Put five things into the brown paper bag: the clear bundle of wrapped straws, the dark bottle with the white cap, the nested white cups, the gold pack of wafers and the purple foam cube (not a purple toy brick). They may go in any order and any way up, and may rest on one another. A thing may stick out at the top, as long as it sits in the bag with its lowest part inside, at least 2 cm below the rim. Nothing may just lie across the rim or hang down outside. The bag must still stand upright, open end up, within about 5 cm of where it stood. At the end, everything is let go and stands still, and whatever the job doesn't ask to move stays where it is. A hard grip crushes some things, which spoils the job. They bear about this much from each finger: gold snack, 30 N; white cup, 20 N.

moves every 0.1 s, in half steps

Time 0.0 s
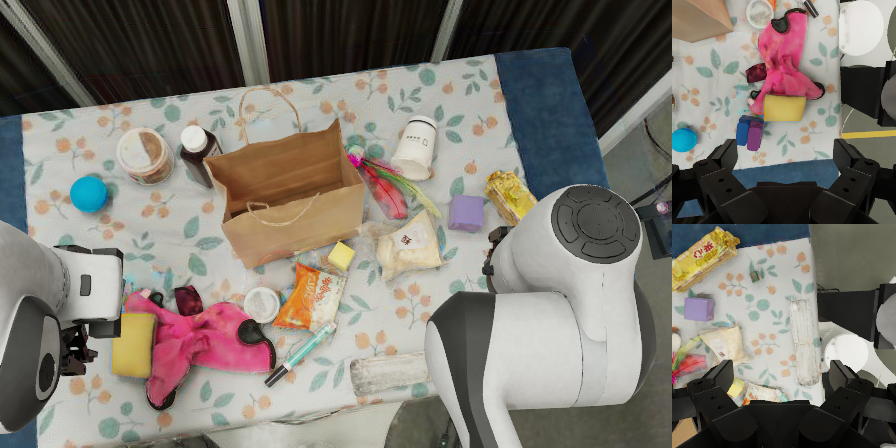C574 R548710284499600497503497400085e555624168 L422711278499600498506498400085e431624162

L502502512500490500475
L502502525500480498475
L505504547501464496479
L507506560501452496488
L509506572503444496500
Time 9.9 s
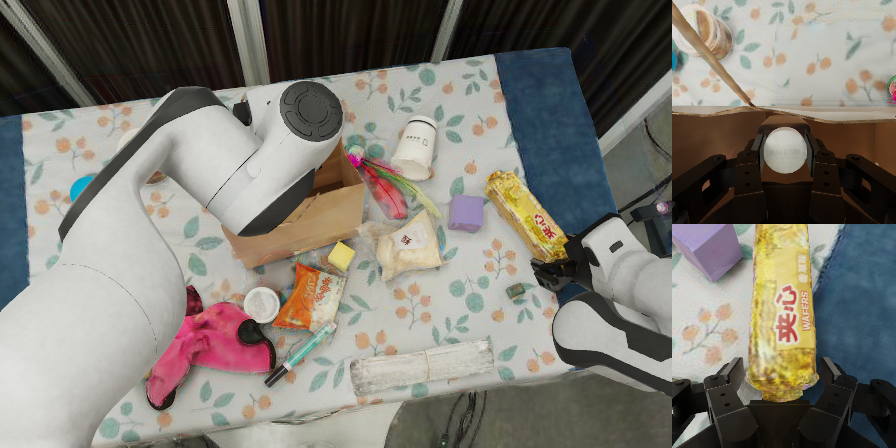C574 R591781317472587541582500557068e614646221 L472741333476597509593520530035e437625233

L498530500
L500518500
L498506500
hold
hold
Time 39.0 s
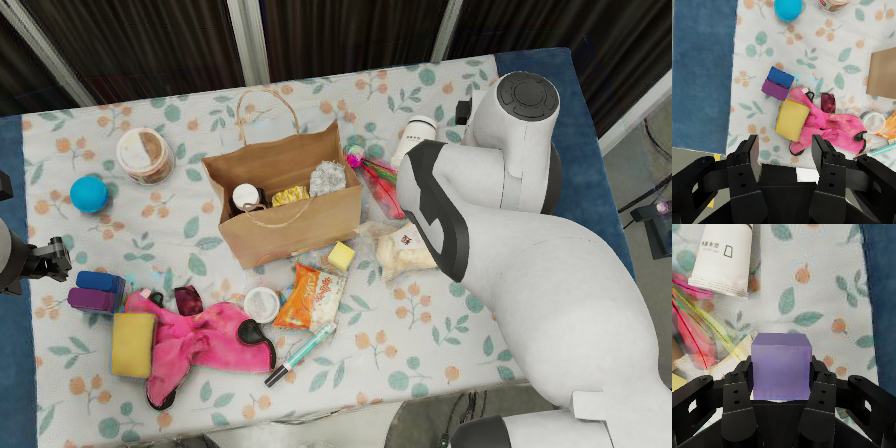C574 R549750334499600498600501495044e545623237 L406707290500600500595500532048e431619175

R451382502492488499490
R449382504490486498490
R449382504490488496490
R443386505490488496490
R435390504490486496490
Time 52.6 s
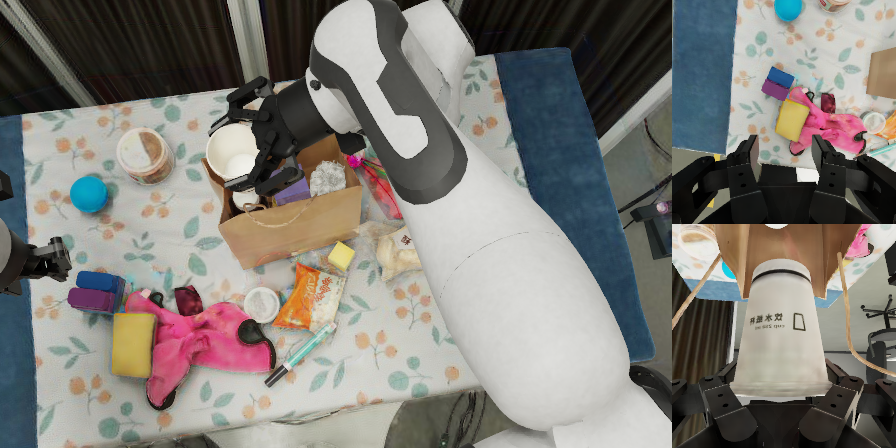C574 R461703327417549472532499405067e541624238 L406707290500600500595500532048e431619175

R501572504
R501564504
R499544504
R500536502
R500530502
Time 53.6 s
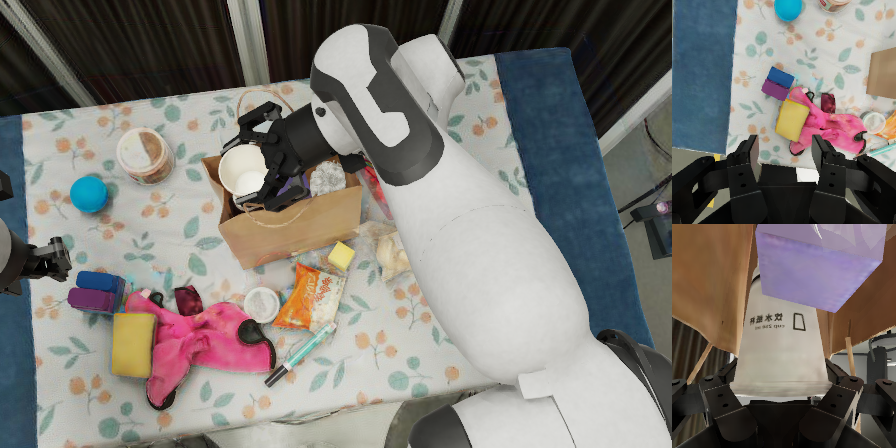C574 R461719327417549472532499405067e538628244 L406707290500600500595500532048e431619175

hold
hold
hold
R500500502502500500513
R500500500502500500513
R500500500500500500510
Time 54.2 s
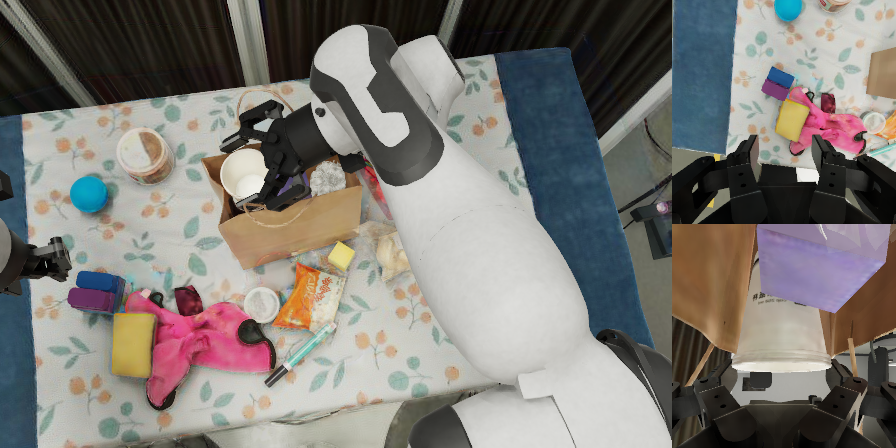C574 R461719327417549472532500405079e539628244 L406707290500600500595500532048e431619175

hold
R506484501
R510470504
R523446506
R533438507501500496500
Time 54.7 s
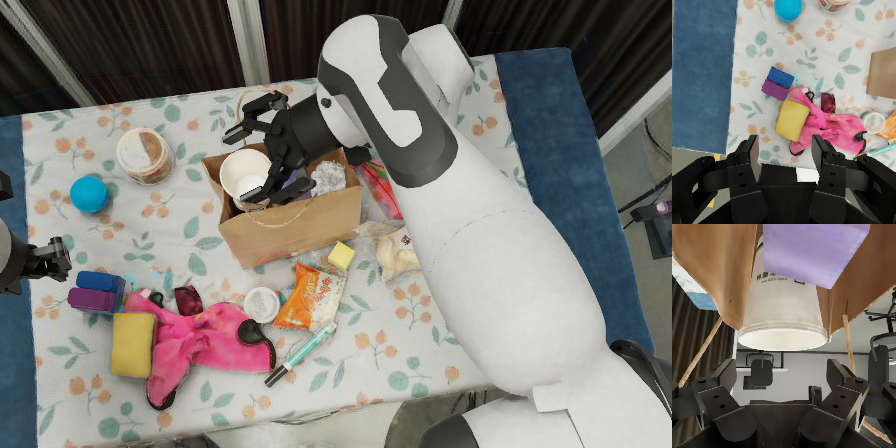C574 R464712328417549473531500405080e541626241 L406707290500600500595500532048e431619175

R565440512504500485500
R589448514508498475500
R609454517509498471500
R613458518507500471500
R611466517509500469500
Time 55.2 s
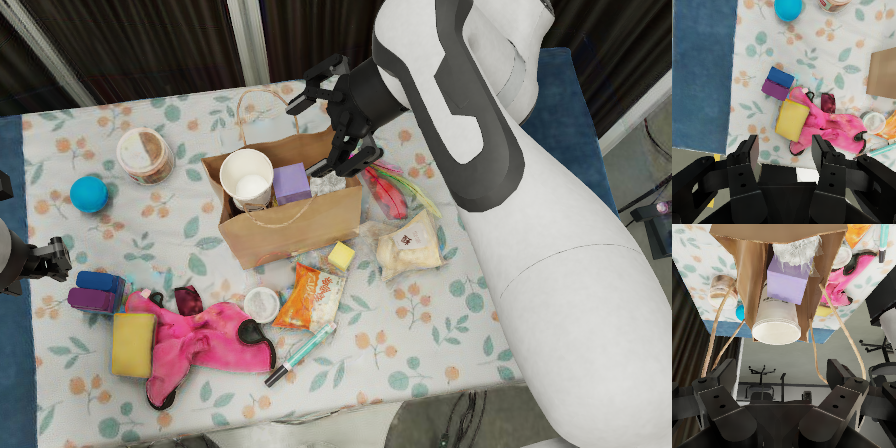C574 R488699333430567478531501405080e547622234 L406707290500600500595500532048e431619175

R605464517509498469500
R589468514506498473500
R577474514505500479500
R555484509504500485500
R540488504502500488500
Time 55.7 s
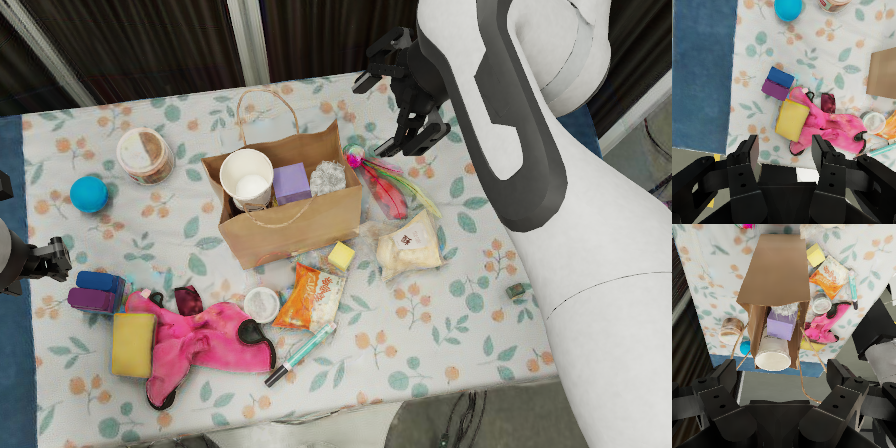C574 R508692337444581482531501405080e550620230 L406707290500600500595500532048e431619175

R518494501501500494500
R506498501
hold
hold
hold
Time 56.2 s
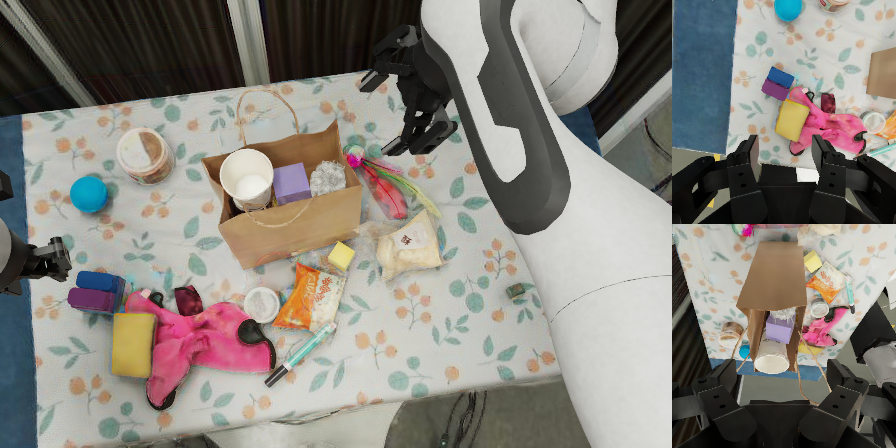C574 R509692337445582482531500405080e550620230 L406707290500600500595500532048e431619175

hold
hold
hold
hold
hold
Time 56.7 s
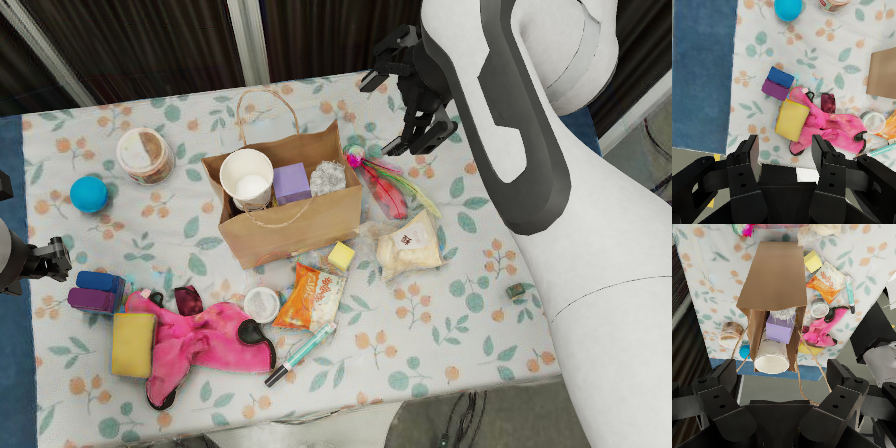C574 R510692337445582482531500405080e550620230 L406707290500600500595500532048e431619175

hold
hold
hold
hold
hold
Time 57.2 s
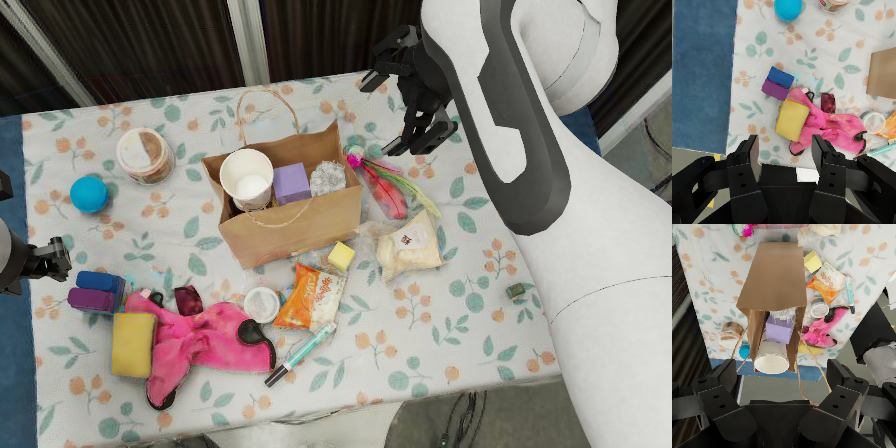C574 R510692337445582482531500405080e550620230 L406707290500600500595500532048e431619175

done
